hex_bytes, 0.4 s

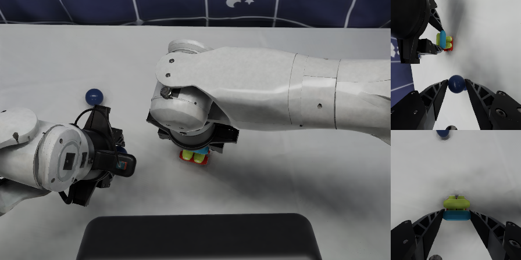R 3 808 395, 4 99 16, 97 0 -26, 51. L -126 765 355, 26 89 37, -22 43 -87, 34. Camera 867, 1 88 47, 100 -1 0

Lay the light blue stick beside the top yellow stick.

7F5800825800800800E13800800800800800800FFF
